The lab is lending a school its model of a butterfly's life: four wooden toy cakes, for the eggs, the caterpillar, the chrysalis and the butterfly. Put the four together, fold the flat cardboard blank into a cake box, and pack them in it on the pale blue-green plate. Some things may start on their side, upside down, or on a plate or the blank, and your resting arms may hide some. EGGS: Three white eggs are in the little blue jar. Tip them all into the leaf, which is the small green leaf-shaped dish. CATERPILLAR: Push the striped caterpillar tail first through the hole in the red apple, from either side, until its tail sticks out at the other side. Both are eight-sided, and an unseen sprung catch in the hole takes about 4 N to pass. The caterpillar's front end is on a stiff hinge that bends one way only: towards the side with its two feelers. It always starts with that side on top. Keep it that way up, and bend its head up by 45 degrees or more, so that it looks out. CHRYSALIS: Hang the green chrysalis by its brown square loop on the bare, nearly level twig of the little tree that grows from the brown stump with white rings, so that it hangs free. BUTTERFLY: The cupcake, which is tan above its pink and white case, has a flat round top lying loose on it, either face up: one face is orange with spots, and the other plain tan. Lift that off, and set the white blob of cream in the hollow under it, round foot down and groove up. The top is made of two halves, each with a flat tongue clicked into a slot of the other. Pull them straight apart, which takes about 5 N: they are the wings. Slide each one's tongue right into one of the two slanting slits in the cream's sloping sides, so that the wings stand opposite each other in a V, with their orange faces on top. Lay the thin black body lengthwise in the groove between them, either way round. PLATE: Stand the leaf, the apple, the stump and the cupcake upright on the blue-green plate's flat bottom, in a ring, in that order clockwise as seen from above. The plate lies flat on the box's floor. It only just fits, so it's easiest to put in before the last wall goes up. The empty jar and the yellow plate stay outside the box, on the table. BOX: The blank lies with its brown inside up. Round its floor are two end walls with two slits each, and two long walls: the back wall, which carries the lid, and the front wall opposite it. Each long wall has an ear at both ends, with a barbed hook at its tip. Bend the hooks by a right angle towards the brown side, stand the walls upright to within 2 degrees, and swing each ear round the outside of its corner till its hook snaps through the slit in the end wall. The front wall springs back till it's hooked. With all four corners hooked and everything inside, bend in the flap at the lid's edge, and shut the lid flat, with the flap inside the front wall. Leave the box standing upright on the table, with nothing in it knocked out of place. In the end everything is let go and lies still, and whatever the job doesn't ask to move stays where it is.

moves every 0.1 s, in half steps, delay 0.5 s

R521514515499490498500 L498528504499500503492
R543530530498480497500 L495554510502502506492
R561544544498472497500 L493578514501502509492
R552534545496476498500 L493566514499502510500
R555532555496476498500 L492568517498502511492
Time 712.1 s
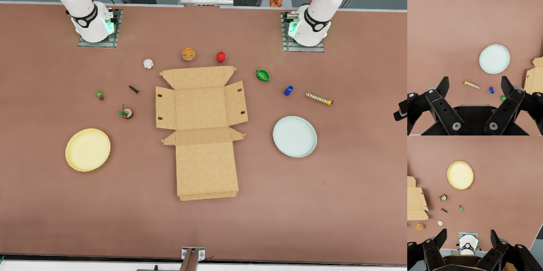C571 R351622340501596527400501500089e362567437 L627631309498600498400498498088e627568431

R553532561493472497500 L491570520498504511492
R558538565493468497500 L489580524497504514493
R545530555494476499500 L489558524498504511500
R547532555494474499500 L490562525496504512492
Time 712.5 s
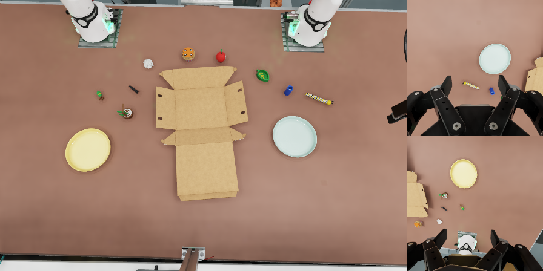C571 R358627342501596527400503491089e363566440 L626640310496600499400496498080e627568431

R550536556494472499500 L488564526496504512492
R557542559493468497500 L488574529497504514492
R543532548494476499500 L491554527496504512500
R545534552493474497500 L493558526496504512491
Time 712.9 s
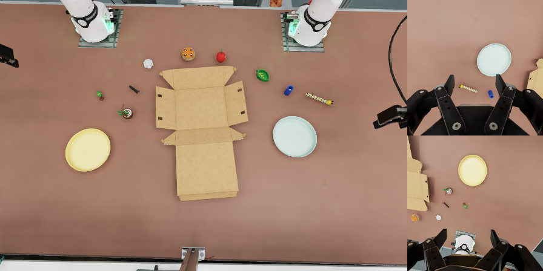C571 R367633349499597526403505477089e365564448 L625653312492600500400492498073e627568431

R549534554493472497500 L492562524496504512491
R557540559492468495500 L490574525497504514492
R546530549493476497500 L491558520498504511500
R550530551493476497500 L490564518498504511492
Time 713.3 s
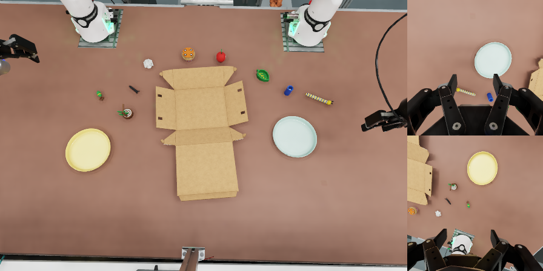C571 R375639355497597525407507464089e366562455 L624664314488599501401488499065e627568431

R552532552492474495500 L491570515496504512492
R560538556494468494500 L489582516497504514492
R547530548494476494500 L491564513498504511500
R551532550494476494500 L493568512498504511492
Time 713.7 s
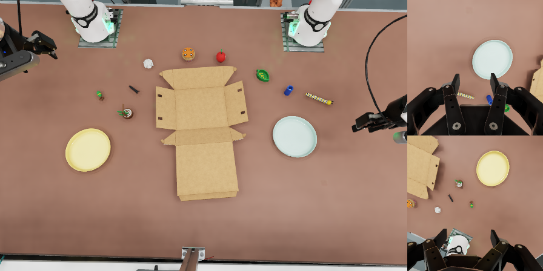C571 R383645361495597523412507452089e366562460 L623674318483599501401483499056e628568430

R554532551495474492500 L490572511496504512492
R565538556495470492500 L490582514496504512492
R550528549495478492500 L491564513497502509500
R553530549495476492500 L491568513497502509492
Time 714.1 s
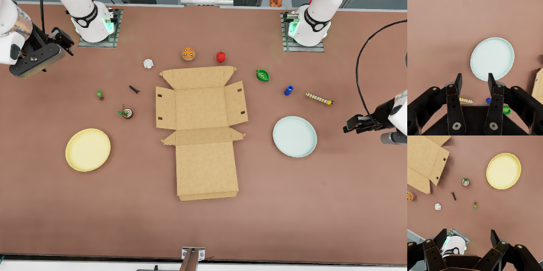C571 R391650366493597521420507441089e367561465 L622685320479598502402479500048e628569428

R555530553495474492500 L489570512496502512492
R565536556495470492500 L487580513496504512492
R549526547495478492500 L491564513497504509500
R552528547495476492500 L493566512497502509493
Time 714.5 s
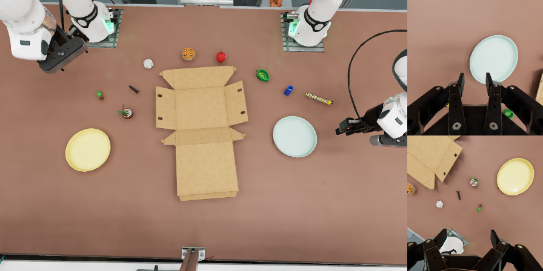C571 R398656371492598520427508432089e367561468 L621695322476597502403475501040e628571425

R553530549495474492500 L490568511495502510493
R562536555495470492500 L489574512496502512493
R549526547496478493500 L492558510497502509500
R550528549496476493500 L496536505497502507500
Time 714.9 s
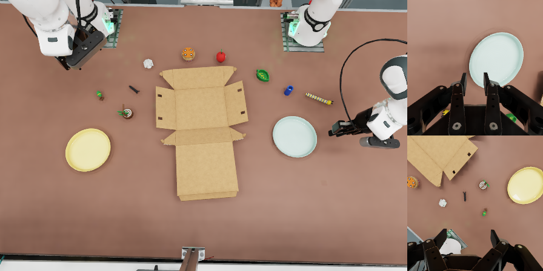C571 R407662378491598518438508422089e367561471 L620707324471596503404471502032e629574420

R553530549495474492500 L497514499
R562536553494470490500 L497498495495502503500
R548526545495478492500 L496492493495502503500
R549526547496476493500 L496492493495502503500
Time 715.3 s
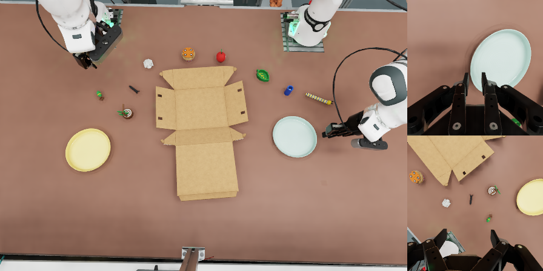C571 R414667383491598516448509415089e367561473 L619716326467594503406467502025e630576416

R552528547496474493500 L497492495
R562534553496470491500 L499494498
R549528542497478492500 L500494500
R551532543497476492500 L500494500
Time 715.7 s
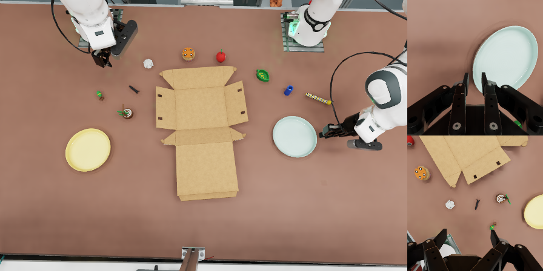C571 R422673389491599513459508409089e367561473 L619718327467594503406467502025e630578414

R556536543497474492500 L499496503
R566544548497470492500 L499496503
R554536539500478493500 L499496503
R556540543501476494500 L499498503
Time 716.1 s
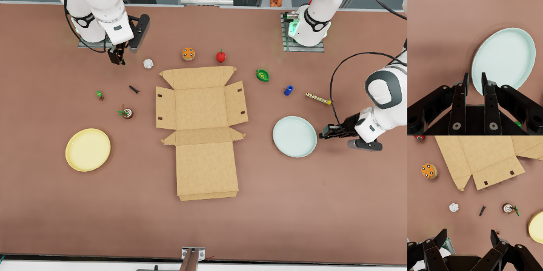C571 R430678395491599510472507404089e368561474 L619718326466594502406466503025e630578414

R560542542501474494500 L500498504
R568548547500470493500 L499500506
R555538538501478494500 L499500506
R555540541501476494500 L499500506
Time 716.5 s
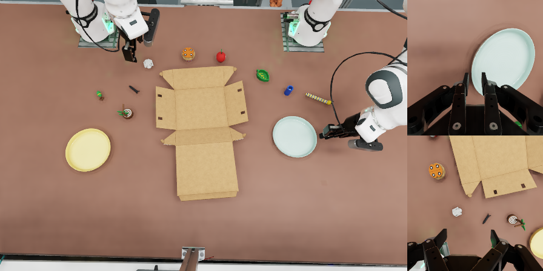C571 R438684402492599507486506401089e369561473 L619718326466594502406466504025e631577414

R558540541500474493500 L499500506
R567544545498470494500 L499500506
R552536536500476496500 L500500504
R553538538498474497500
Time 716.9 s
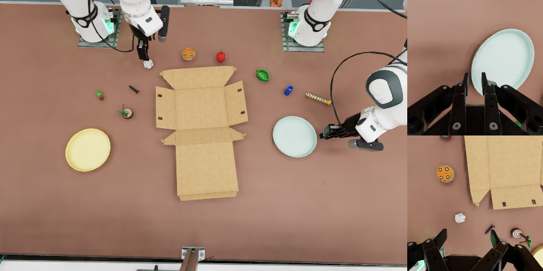C571 R446689407493600505498505400089e372562470 L619717325466594502406466504025e630577414

R556540535498472497500
R565546539495468496500
R553536530496474498500
R558538532498474497500
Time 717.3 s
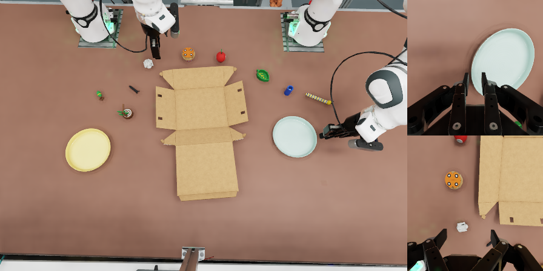C571 R455695414496600505511505401089e376562466 L618718326466594502406466504025e630577414

R563538531498472497500
R569540534498470497500
R559534529498476497500
R555532526499478498500
